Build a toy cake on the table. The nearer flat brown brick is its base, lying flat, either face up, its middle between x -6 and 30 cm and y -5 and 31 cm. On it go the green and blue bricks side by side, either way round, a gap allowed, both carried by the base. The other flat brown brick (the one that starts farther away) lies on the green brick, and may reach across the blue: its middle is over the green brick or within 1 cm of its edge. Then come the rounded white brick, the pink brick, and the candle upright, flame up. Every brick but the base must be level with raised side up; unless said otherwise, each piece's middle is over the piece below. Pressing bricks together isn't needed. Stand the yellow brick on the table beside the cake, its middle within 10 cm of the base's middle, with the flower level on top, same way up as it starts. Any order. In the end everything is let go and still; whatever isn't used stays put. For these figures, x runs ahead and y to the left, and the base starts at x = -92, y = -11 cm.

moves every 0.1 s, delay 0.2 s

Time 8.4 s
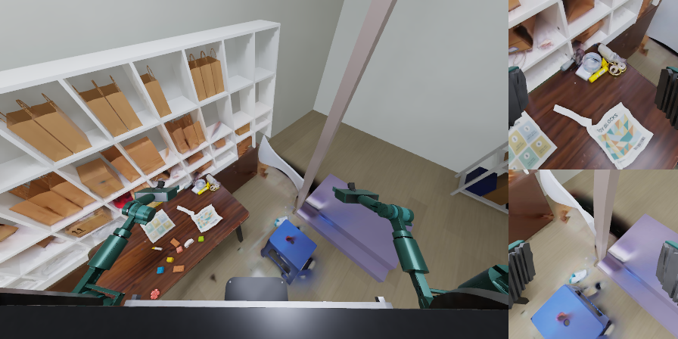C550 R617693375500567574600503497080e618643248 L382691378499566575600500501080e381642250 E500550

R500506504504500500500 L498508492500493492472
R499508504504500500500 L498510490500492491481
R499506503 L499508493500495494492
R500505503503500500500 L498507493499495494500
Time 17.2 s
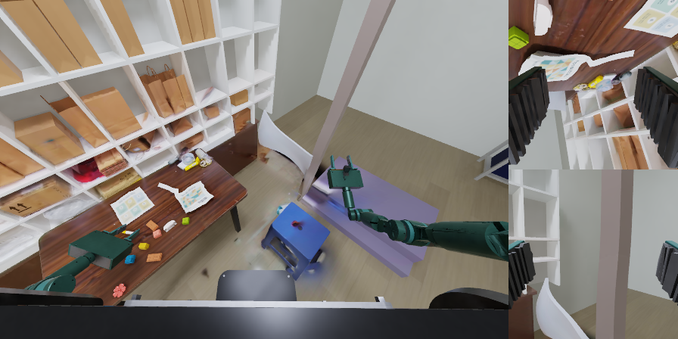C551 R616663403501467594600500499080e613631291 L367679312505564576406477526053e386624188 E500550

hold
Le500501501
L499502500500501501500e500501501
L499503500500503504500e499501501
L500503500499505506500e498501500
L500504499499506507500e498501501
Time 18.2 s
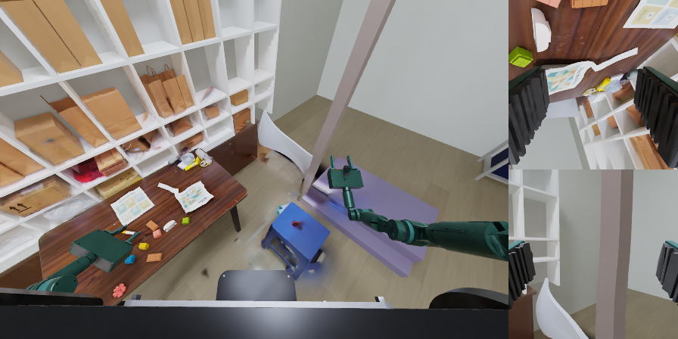C551 R615663403501467594600500499080e613631291 L367682312505566575416462539053e384624188 E500550

L499509499500513514500e496501501
L499509499500514515500e495501501
L499510498499515516500e495500501
L499510498499516518500e495500501
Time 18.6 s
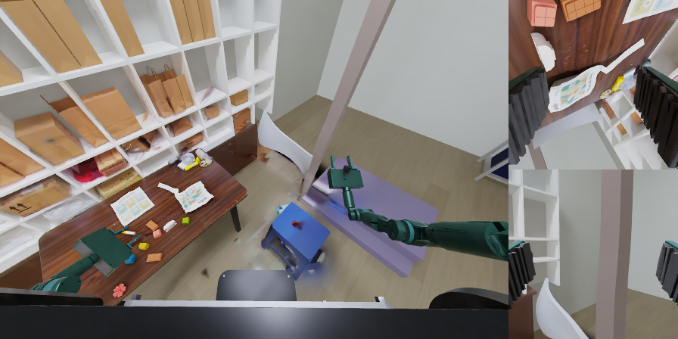C551 R615663403501467594600500499080e613631291 L367685311505567574436445554053e382624188 E500550

L499511498500517518500e495500501
L498511498500517518500e494500501
L498511498500517519500e494500501
L499511497500518520500e494500501
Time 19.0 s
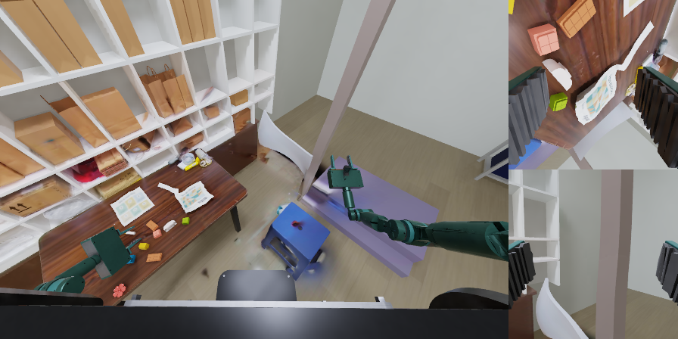C551 R616663403501467594600500499080e613631291 L366690311505569573468432566053e380624189 E500550

L499512497499519520500e494500501
L498512497499519519500e494501502
L498512497500520519500e494500501
L498511497500520520500e494500501
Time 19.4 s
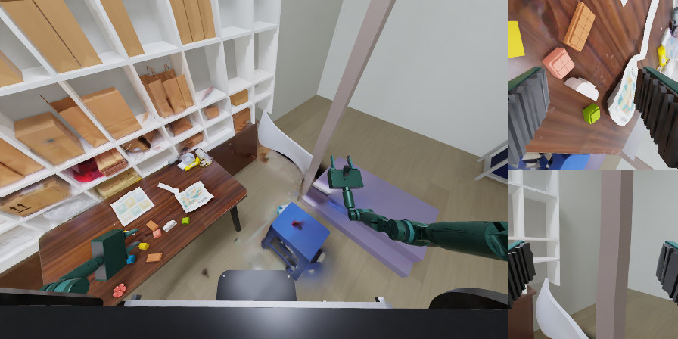C551 R616663403501467594600500499080e613631291 L366695309504571571511429570053e377623189 E500550

L498511496499520520500e494500501
L498512496499520519500e493500501
L498512496500520519500e494500501
L498511496500519518500e495499501
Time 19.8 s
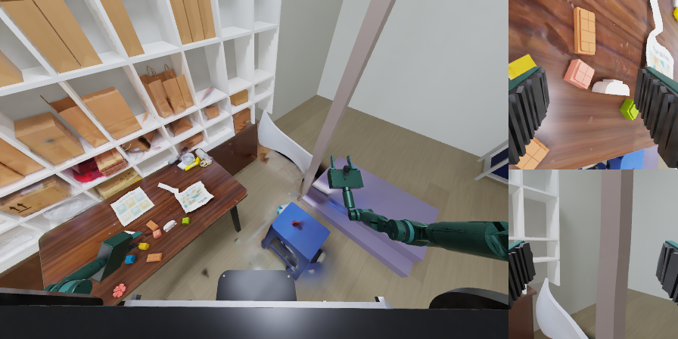C551 R616663403501467594600500499080e613631291 L365699308505572569551439560053e375623190 E500550

L499510496499518517500e494500501
L498510496499518517500e494500501
L498509496500518516500e495500501
L498509496500517515500e495500501
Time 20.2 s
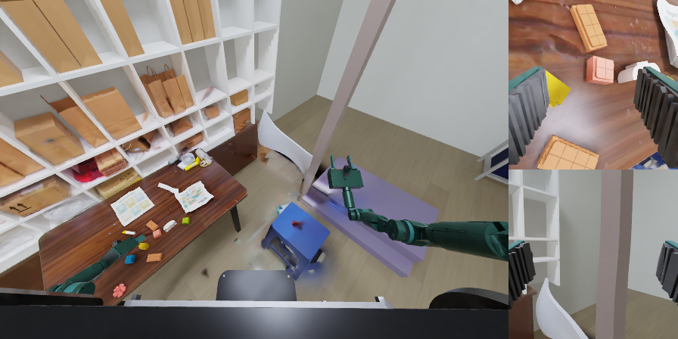C551 R616663403501467594600500499080e613631291 L365704306505574567581458541053e372623190 E500550

L498509496499516515500e495500501
L498508496499515514500e496500501
L498507497500514512500e496500501
L498507497500513511500e496500501
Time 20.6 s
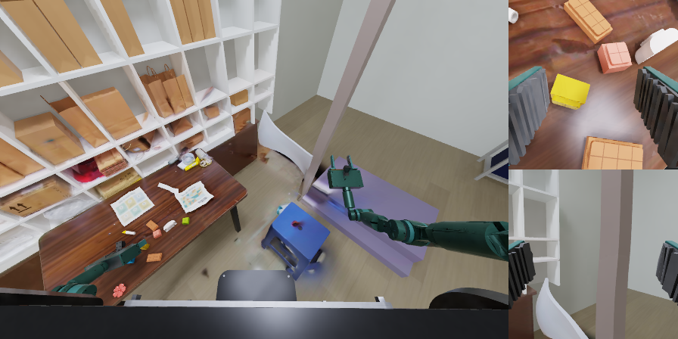C551 R616663403501467594600500499080e613631291 L364707304504575566596478519053e370622191 E500550

L499506497500512510500e497500501
L499505497500510508500e498500500
L499505498500508507500e498500501
L499504498500506506500e498500501
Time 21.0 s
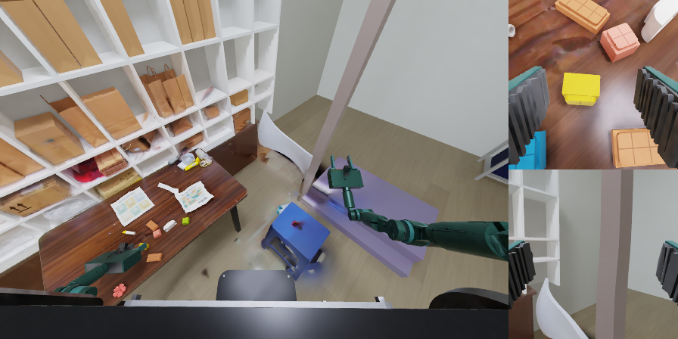C551 R616663403501467594600500499080e613631291 L363710303505576565600494500053e369622191 E500550

L499503499500504504500e498500500
L500502499499503502500e499501501
Le500501500
hold
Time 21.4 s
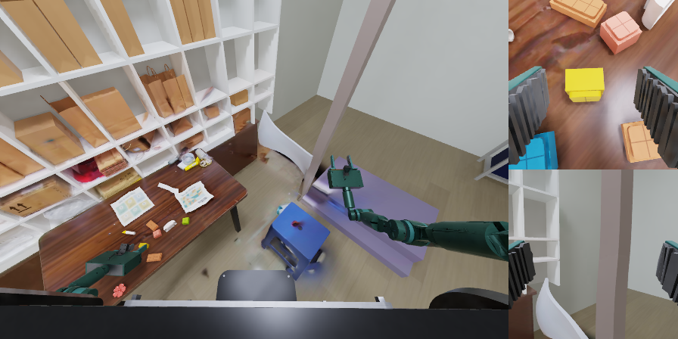C551 R616663403501467594600500499080e613631291 L363711302504576564600500493053e368622191 E500550

hold
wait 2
L498506501500497500500
L496511503501494500500
L498513504501494500500
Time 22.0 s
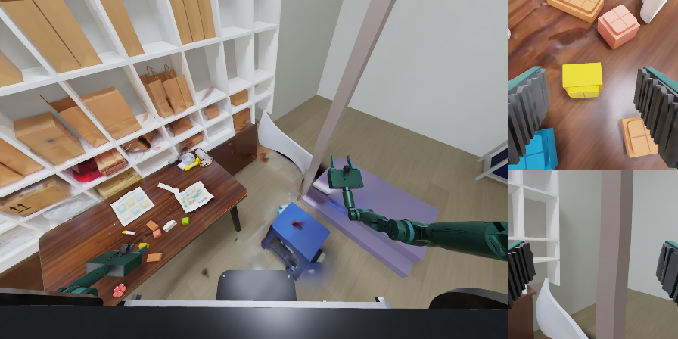C551 R616663403501467594600500499080e613631291 L362711303503576565600500495053e370623192 E500550

L499513504500497500500
L500514504
L500514504
L500513505
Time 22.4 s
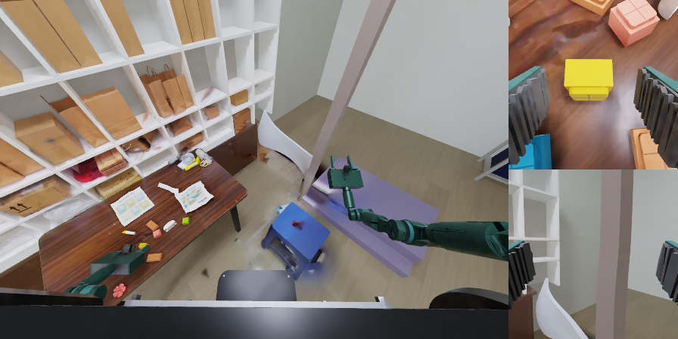C551 R616663403501467594600500499080e613631291 L362718304500576564600500500053e375626194 E500550

L500508503
L500503501500500500474
L500501500500500500474
L500501500500500500483
